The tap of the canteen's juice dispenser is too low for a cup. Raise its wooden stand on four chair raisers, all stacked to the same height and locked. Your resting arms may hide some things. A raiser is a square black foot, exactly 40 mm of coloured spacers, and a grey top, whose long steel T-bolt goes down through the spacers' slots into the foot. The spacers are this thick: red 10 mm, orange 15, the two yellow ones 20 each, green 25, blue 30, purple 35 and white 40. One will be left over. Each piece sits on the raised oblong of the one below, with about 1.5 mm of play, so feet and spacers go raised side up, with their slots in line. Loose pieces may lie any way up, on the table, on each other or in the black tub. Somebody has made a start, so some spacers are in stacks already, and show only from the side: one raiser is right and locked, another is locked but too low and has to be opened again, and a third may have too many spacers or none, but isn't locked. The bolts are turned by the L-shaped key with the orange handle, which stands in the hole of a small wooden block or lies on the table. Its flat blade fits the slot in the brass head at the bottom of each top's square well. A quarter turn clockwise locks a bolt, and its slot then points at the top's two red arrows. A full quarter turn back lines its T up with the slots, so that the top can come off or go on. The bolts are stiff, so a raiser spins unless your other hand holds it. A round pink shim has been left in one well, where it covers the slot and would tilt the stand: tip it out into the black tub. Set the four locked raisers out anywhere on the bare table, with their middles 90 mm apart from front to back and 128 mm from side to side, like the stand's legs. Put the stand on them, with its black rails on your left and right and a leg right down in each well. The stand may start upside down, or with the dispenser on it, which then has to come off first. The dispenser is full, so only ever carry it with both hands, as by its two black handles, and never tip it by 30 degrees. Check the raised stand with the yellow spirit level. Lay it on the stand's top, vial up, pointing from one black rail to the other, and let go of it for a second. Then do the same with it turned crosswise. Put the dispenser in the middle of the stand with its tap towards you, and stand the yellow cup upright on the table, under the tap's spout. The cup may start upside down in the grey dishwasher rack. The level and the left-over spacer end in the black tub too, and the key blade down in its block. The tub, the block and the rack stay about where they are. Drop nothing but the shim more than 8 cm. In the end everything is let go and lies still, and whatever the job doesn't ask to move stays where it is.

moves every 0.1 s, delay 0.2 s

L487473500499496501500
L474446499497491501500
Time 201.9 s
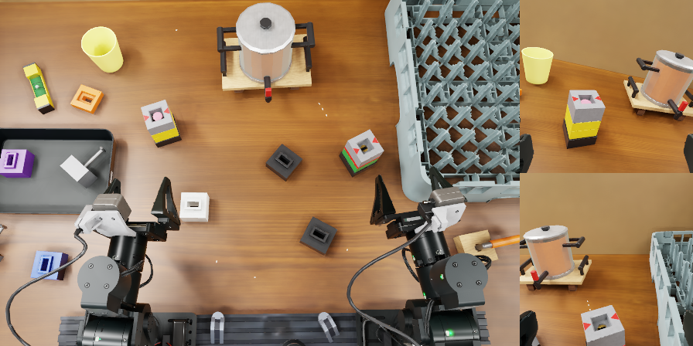C572 R559675309481504598598508519093 L447679305506510599597474497094

L459455491487493503500
L454478483478499504500
L465512479471511504500
L485518482472526503500
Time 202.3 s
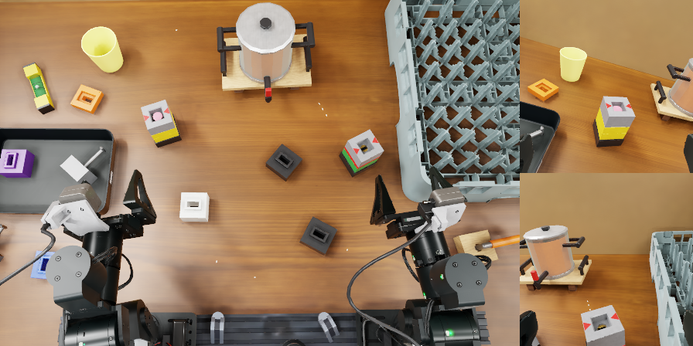C572 R559675309481504598598508519093 L428675299486538592593474525094

L491513486477532507500
L484508488481533512500
L473509487481530517500
L464515485479526519500
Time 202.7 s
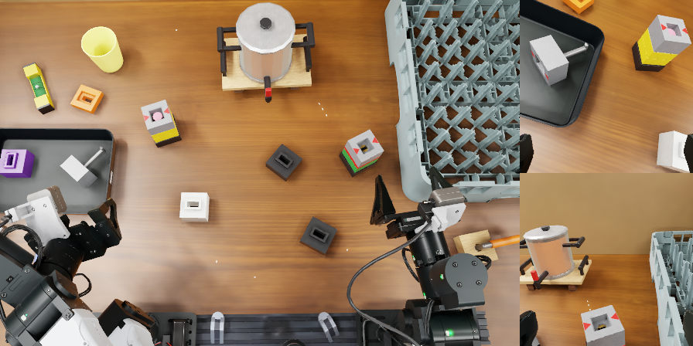C572 R559675309481504598598508519093 L423687290509570570594471517094

L458520481475522519500
L454525477471518518500
L450526474469516517500
L448527472467514517500
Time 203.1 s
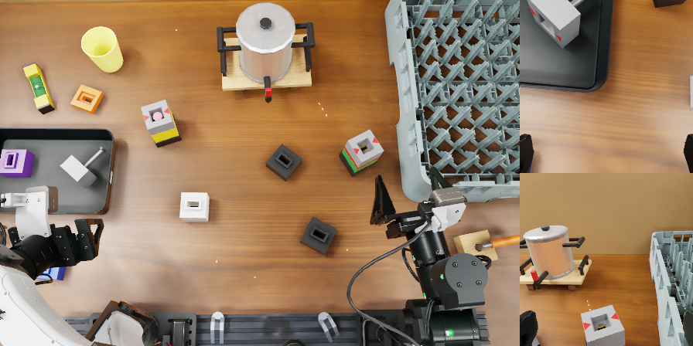C572 R559675309481504598598508519093 L414694285515586548598480504094

L451524472469511515500
L456520473471509514500
L463511479478507513500
L468504483483506513500
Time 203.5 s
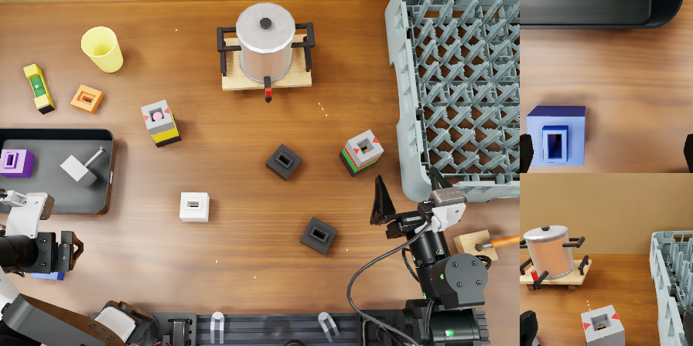C572 R559675309481504598598508519093 L402704276511598515599490498094

L477498491490505510500
L483496498495504507500
L487495503498503505500
L490495505500503504500
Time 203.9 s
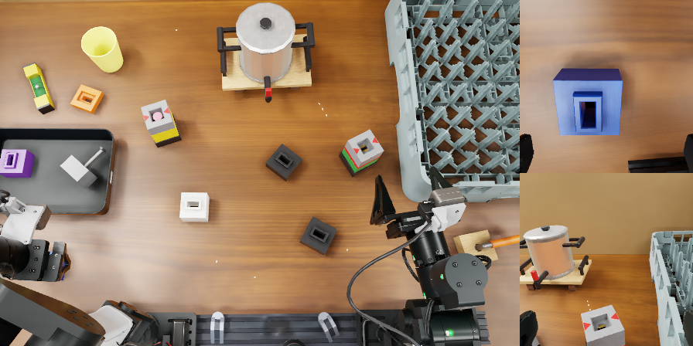C572 R559675309481504598598508519093 L397707271504600500600496496094

L491495506501503503500
L491495507501503503500
L493497506501502502500
L496498504
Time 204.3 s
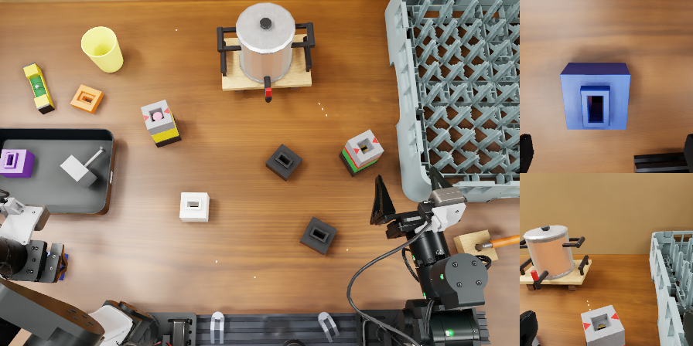C572 R559675309481504598598508519093 L395706271501600499600498495094

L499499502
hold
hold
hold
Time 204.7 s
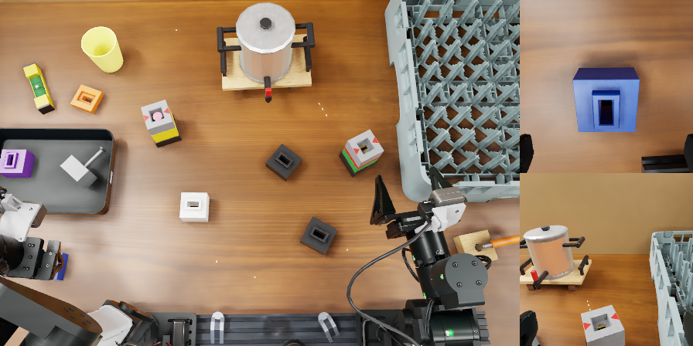C572 R559675309481504598598508519093 L394705272501600500600499494094

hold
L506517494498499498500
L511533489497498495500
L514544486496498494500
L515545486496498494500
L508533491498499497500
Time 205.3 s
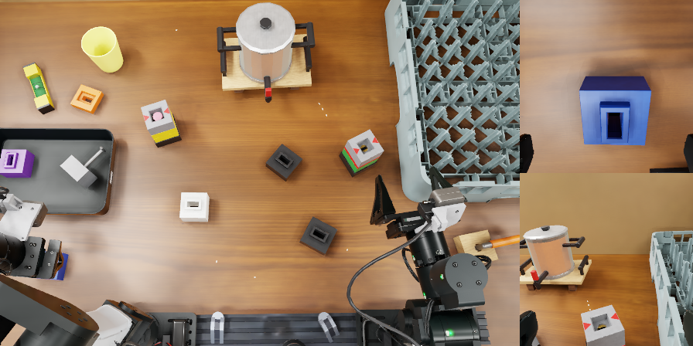C572 R559675309481504598598508519093 L394714272500600500600500493094

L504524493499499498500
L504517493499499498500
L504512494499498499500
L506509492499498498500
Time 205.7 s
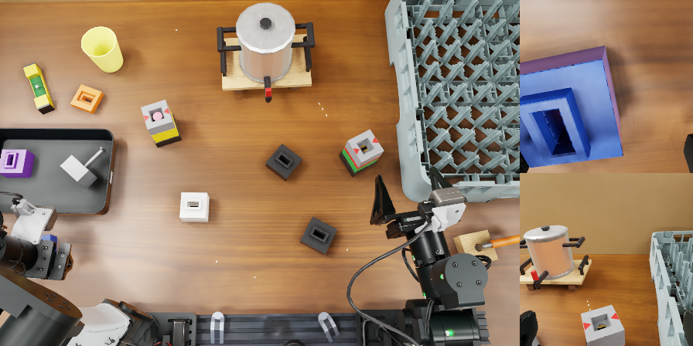C572 R559675309481504598598508519093 L392720273498600501600502493094

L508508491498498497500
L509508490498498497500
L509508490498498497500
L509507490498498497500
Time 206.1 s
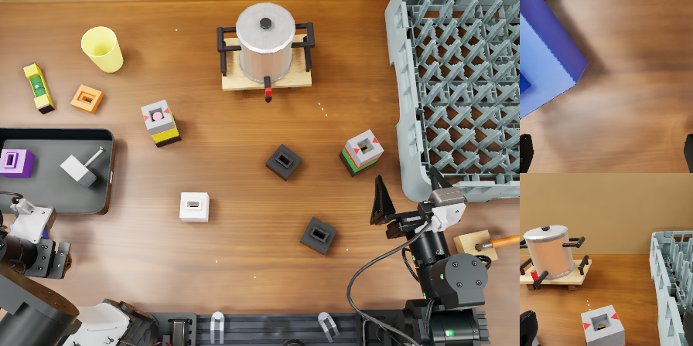C572 R559675309481504598598508519093 L392720274498600501600503493094

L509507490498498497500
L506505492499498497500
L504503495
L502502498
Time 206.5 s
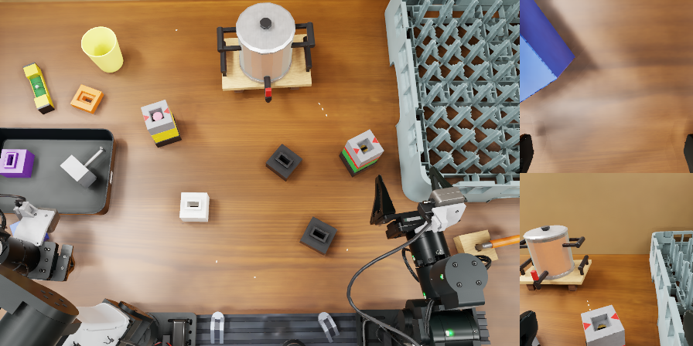C572 R559675309481504598598508519093 L393721272499600500600501494094

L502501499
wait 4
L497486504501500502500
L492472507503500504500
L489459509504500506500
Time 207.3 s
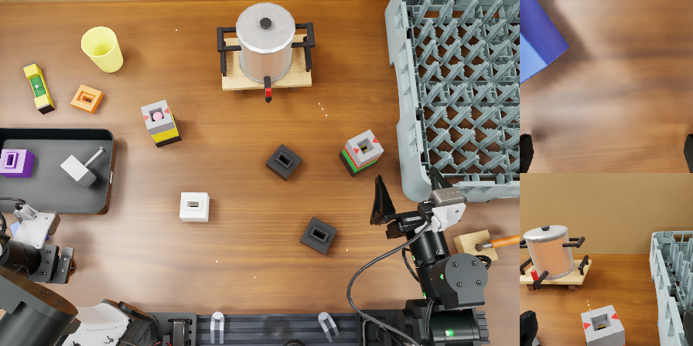C572 R559675309481504598598508519093 L395721270502600498600498495094

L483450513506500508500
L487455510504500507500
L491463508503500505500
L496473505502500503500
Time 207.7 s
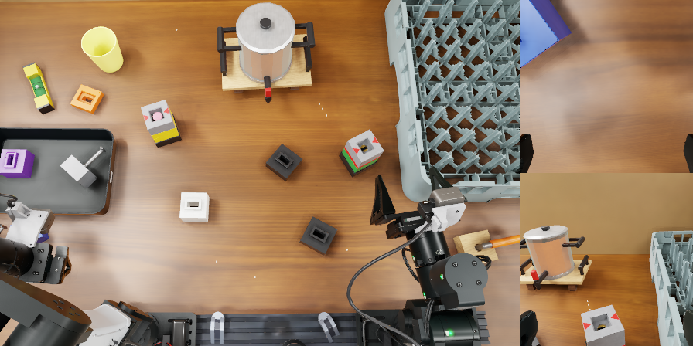C572 R559675309481504598598508519093 L394710271502600499600498495094

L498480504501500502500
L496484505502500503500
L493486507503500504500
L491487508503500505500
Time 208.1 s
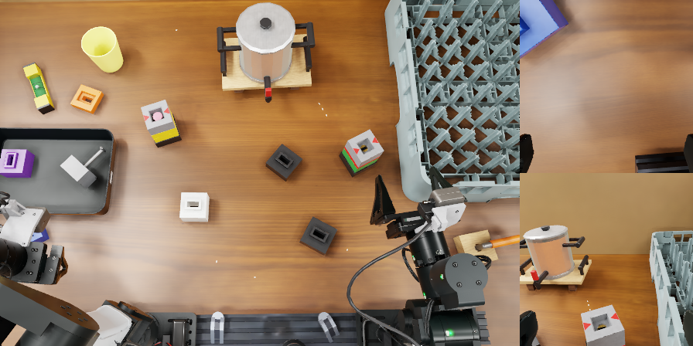C572 R559675309481504598598508519093 L396708269505600497600495495094

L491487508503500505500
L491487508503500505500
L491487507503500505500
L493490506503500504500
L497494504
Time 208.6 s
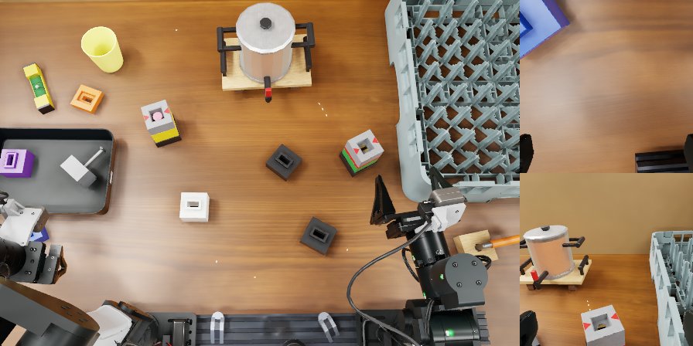C572 R559675309481504598598508519093 L394705271502600499600498495094

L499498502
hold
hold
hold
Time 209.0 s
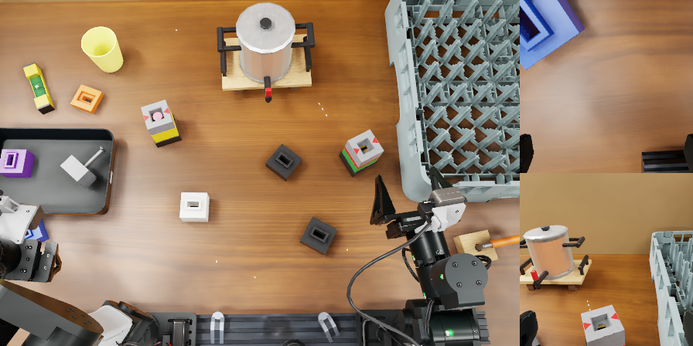C572 R559675309481504598598508519093 L393704271500600500600500495091

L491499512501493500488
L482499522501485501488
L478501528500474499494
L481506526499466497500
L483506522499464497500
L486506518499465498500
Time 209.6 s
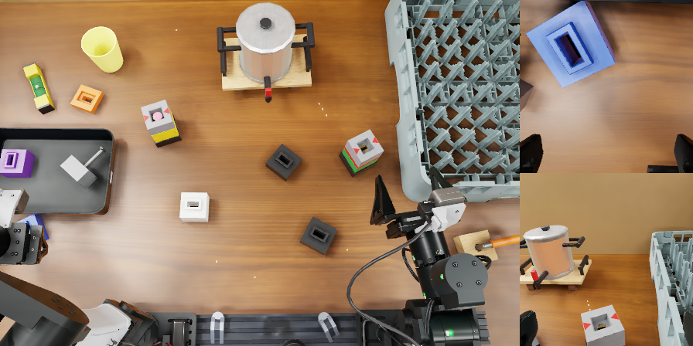C572 R559675309481504598598508519093 L387702279498600501599502512082

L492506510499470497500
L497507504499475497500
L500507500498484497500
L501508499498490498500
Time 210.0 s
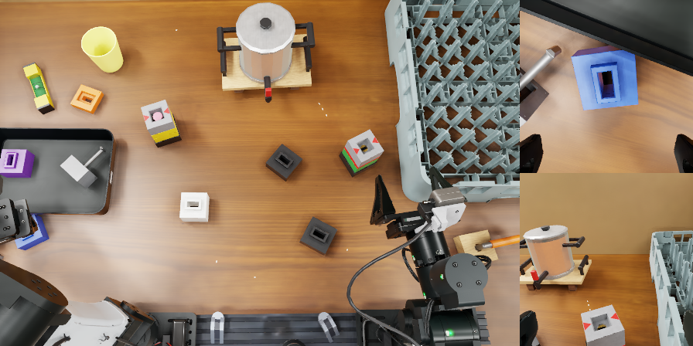C572 R559675309481504598598508519093 L383702284498600502591501541082

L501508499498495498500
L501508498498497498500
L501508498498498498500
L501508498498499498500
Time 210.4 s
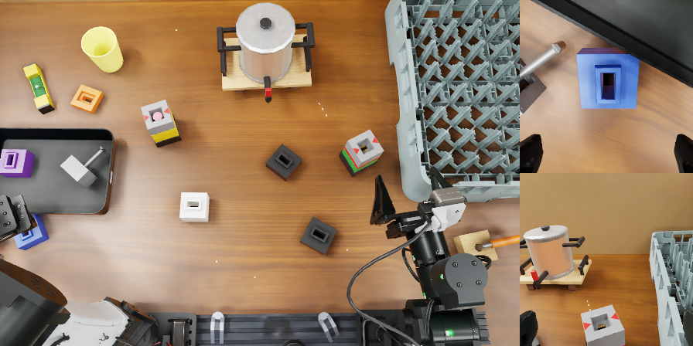C572 R559675309481504598598508519093 L383702285498600502588501548082

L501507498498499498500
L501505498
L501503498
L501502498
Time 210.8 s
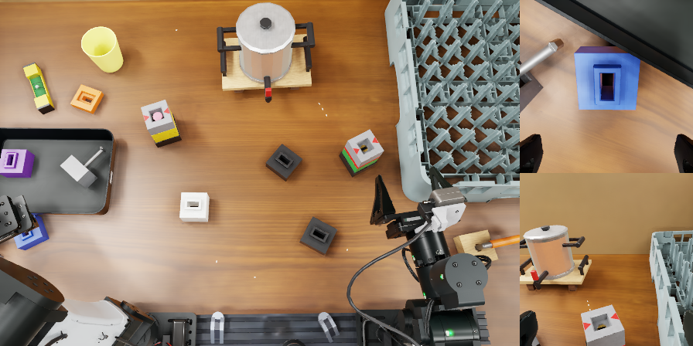C572 R559675309481504598598508519093 L383703284500600501587500549082

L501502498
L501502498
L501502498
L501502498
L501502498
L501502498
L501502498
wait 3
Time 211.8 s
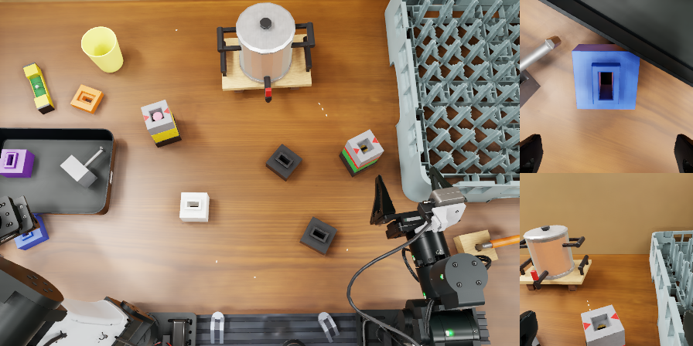C572 R559675309481504598598508519093 L384704284501600500587499549082

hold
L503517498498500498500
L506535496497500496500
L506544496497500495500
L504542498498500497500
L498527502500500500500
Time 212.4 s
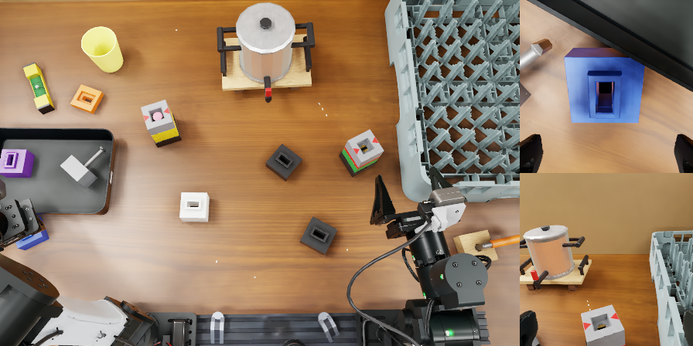C572 R559675309481504598598508519093 L384715284503600499587498549082

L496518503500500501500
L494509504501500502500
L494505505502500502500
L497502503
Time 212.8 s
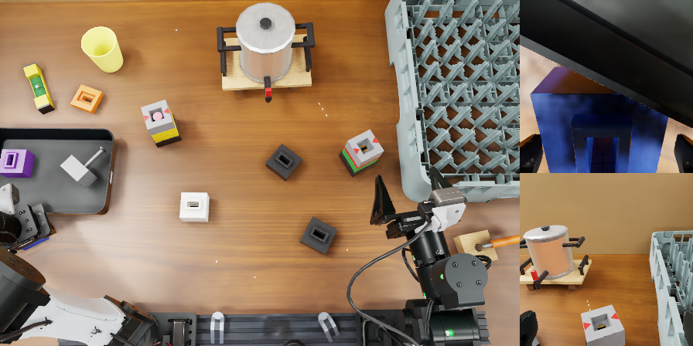C572 R559675309481504598598508519093 L383721285502600500587499549082

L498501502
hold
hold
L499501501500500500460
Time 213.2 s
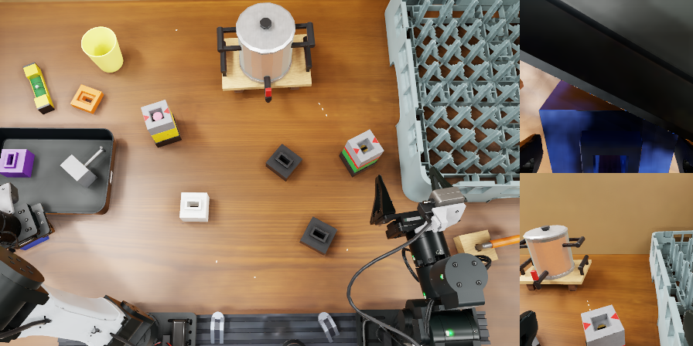C572 R559675309481504598598508519093 L382721285500600500587500549082

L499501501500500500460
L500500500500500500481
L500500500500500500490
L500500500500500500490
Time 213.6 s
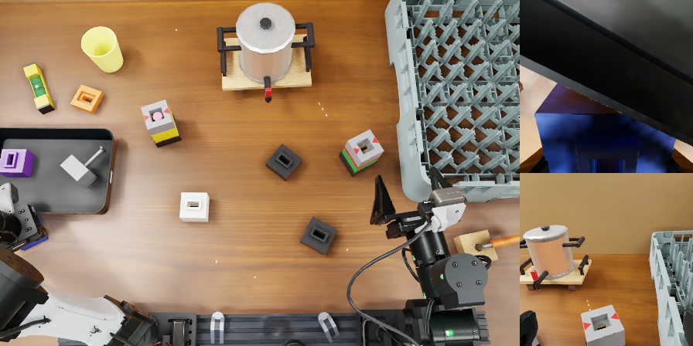C572 R559675309481504598598508519093 L382722285500600500587500549053

L500500500500500500490
L500500500
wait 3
L495483504502500503490
L490466508503500505490
L488445510505501506490
L483427515507501510490
L498419515507502509490
L516420512505502506490
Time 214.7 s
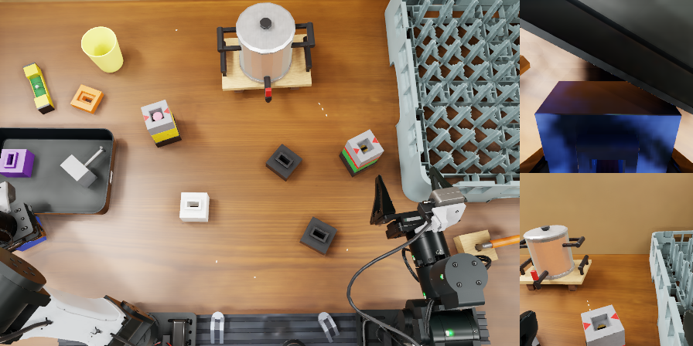C572 R559675309481504598598508519093 L382712285502600499587499549053

L548448514503501502490
L568474517502498501490
L579491519501495500490
L581498516500491499490
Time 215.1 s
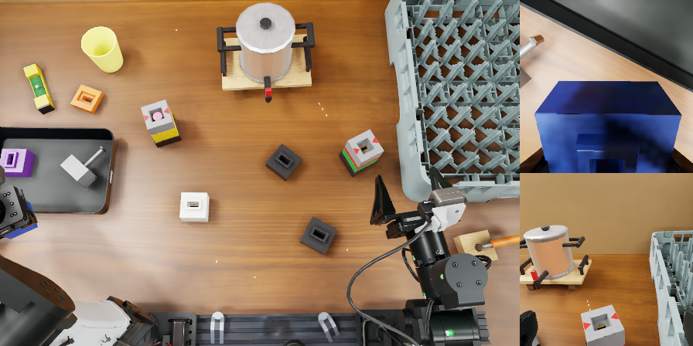C572 R559675309481504598598508519093 L395695290499600501590500544053

L575495519501487500490
L574493519502485501490
L574493521503483501490
L574493521503482500490
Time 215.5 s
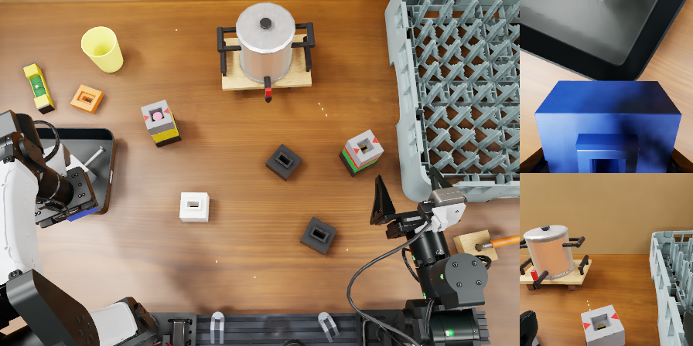C572 R559675309481504598598508519093 L425696299501600498590500544053

L574493521503481500490
L574493523502481499490
L576492527503480499490
L577490529504480499490
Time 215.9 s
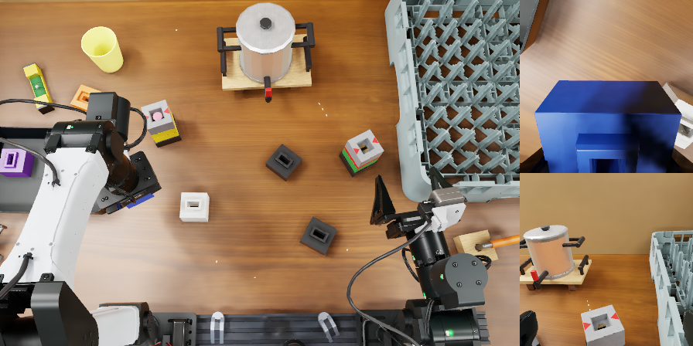C572 R559675309481504598598508519093 L448697304500600497586502550053

L577490527504481499490
L577490526504481498490
L578491525504482498490
L578490525504483497490
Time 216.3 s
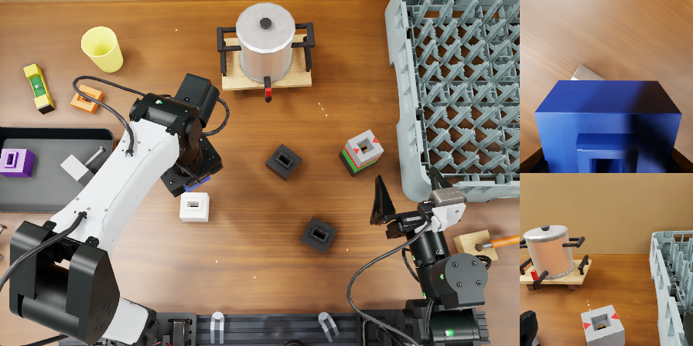C572 R559675309481504598598508519093 L474697313500600499580501560053

L578491524503484497490
L577492523502484498490
L570503518501485499490
L563513513500485500490
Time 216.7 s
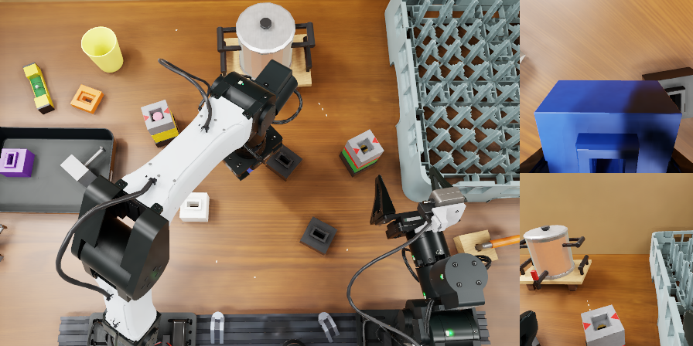C572 R559675309481504598598508519093 L500697321500600500573500569053

L535529503498487501490
L513540498498490502490
L504529501501493499490
L502518504502495498490
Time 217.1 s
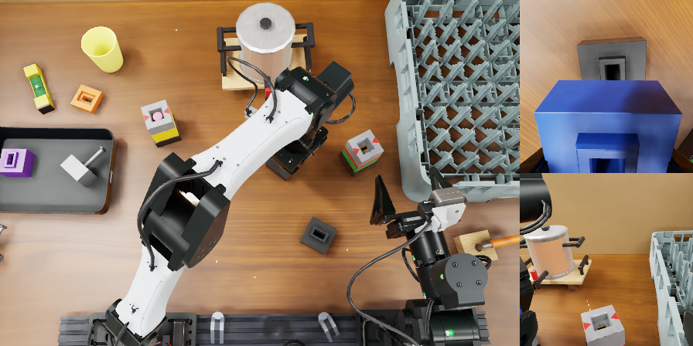C572 R559675309481504598598508519093 L515707324499600499565501576053

L502506504502497498490
hold
hold
hold
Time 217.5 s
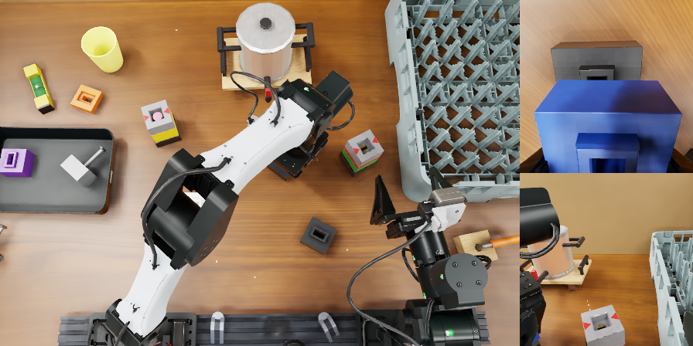C572 R559675309481504598598508519093 L516711325501600501563499578053

hold
hold
hold
hold
L500498500
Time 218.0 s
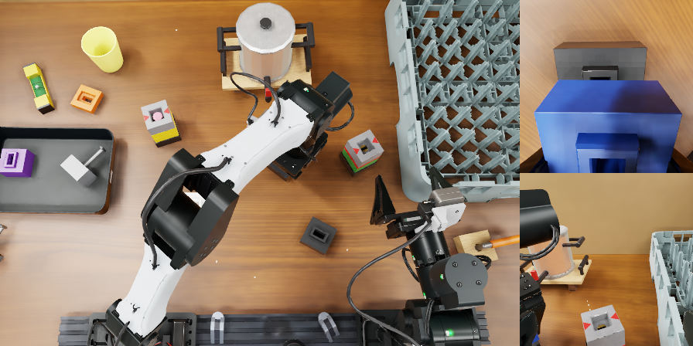C572 R559675309481504598598508519093 L516712325500600500562500579053

L494500501501499500490
L488501502
L490499504503499499490
L493492510505499498490
L494491509504499499490
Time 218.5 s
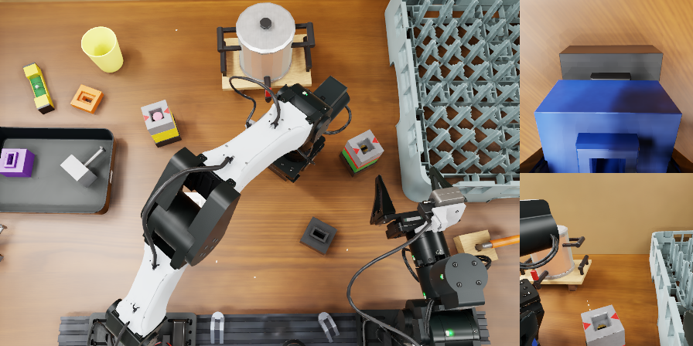C572 R559675309481504598598508519093 L514714324500600500561500579053

L495491507503499499490
L496491506503499499490
L496491506503500500490
L496491506503500500490
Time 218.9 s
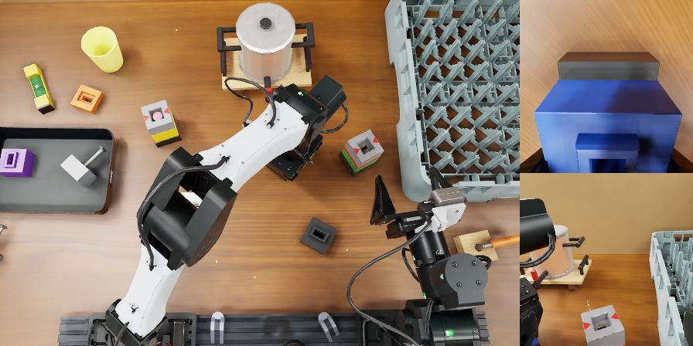C572 R559675309481504598598508519093 L514714325501600501561499579053

L496491506503500500490
L497492506503500500490
L498492504
L500493502
L501496501
hold
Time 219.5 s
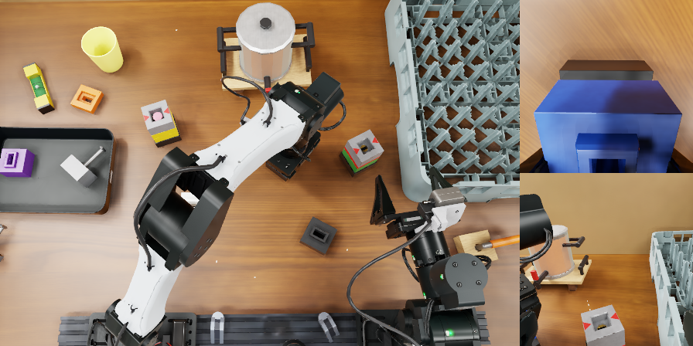C572 R559675309481504598598508519093 L513712326501600503560497580053

hold
hold
L502503498
L502505496499501500490
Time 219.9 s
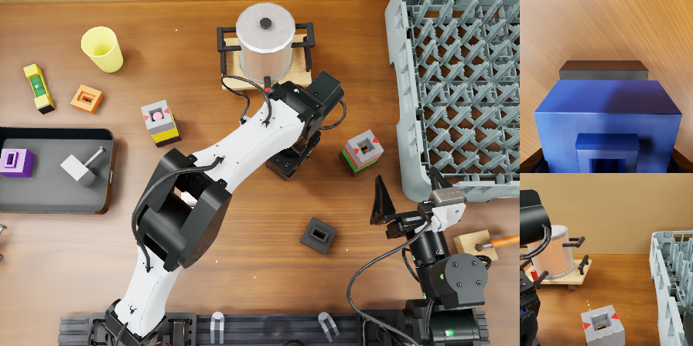C572 R559675309481504598598508519093 L513712327501600504560496580053

L502507496498501501490
L500510496
L500512496497500502490
L499515495496500502490
L500516495496500502490
L500517495496500503490
L500516495496500503490
L500516496496500502490
L500516497497500502490
L500516496497500502490
L500517495496500503490
L500515496497500502490
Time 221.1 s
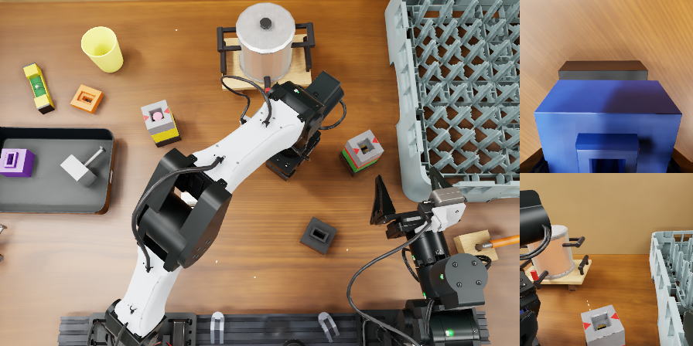C572 R559675309481504598598508519093 L513713327501600504561497579053

L500510497
L501503499
hold
hold
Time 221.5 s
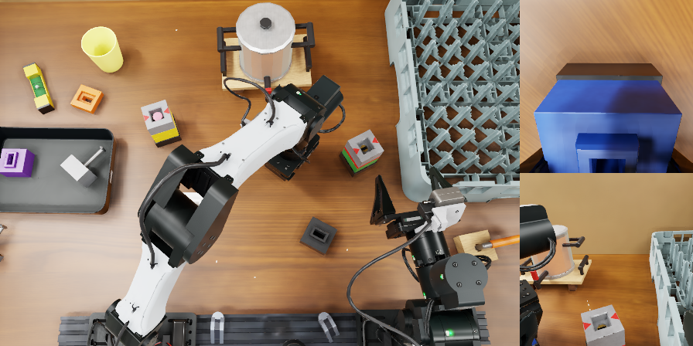C572 R559675309481504598598508519093 L512716326499600501561500579053

hold
L500501498
L500501498
L500501498
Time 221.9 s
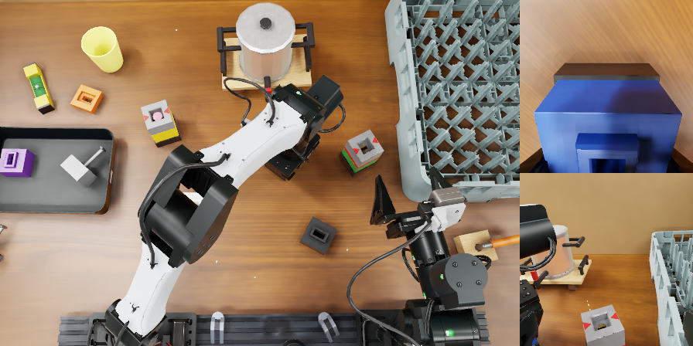C572 R559675309481504598598508519093 L513716326499600501561499579053

L500501498
L500501498
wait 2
L500501498499500500540
L500501498499500500540
L501499500500500500523
L502498501
L501498501
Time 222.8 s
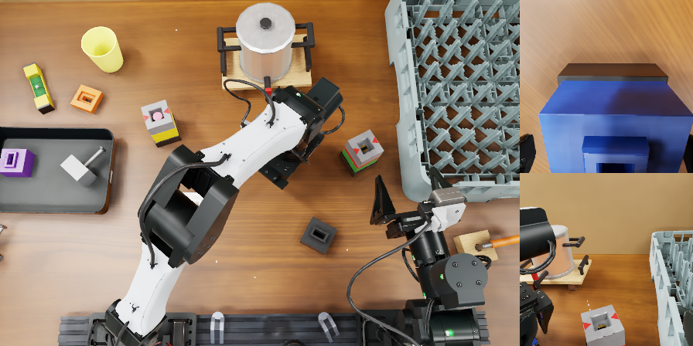C572 R559675309481504598598508519093 L512717325499600501561500579091

L501498502
L503481505502500498500
L506464508503500497500
L507455509504500497500
L508452509505500496500
L500460502503500497500
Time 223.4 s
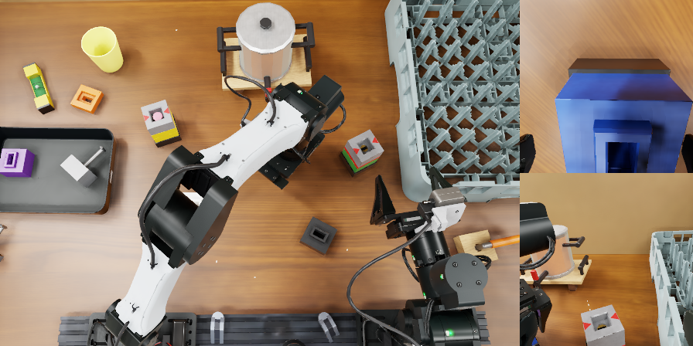C572 R559675309481504598598508519093 L513711325498600499561502579091

L495465497502499498500
L479465491502506498491
L465463488503512497491
L448462480503523497495
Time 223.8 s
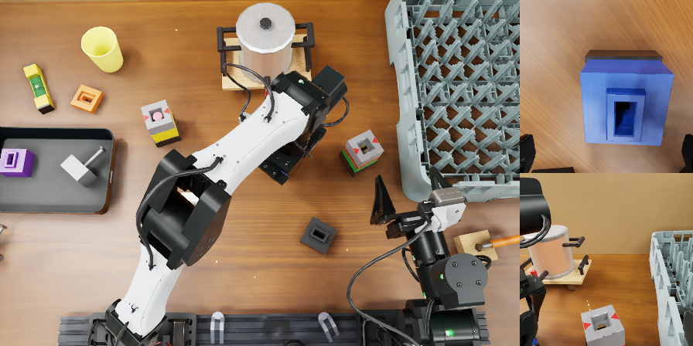C572 R559675309481504598598508519093 L511706323496600497561504579087

L437463479503530497500
L435474477502536497500
L438485475501539497500
L440503474500541497500
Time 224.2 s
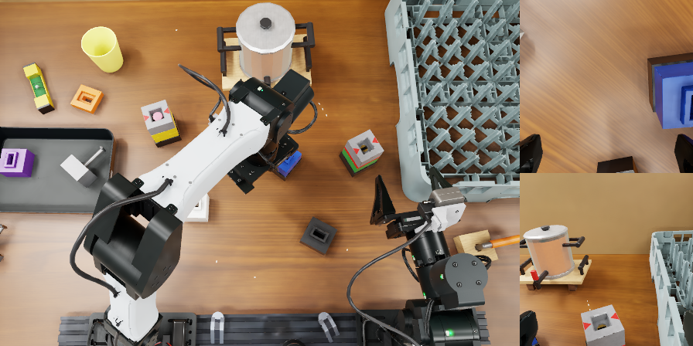C572 R559675309481504598598508519093 L492696313497600497577504563083

L441516474500542498500
L449518479501541498500
L457516483502539498500
L472508494504534497500
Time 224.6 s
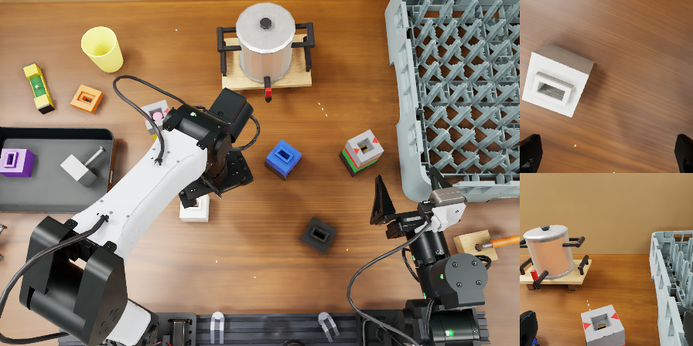C572 R559675309481504598598508519093 L473701304498600496595503532083

L481502501504529497500
L491498505504520498500
L494497503503512498500
L497496502503507499500
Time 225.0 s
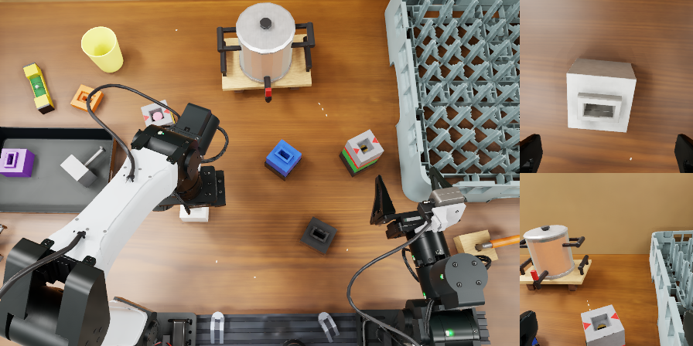C572 R559675309481504598598508519093 L466704302500600498600500504083

L497495502503503499500
L497495502503502499500
L497495502503501499500
L497496502
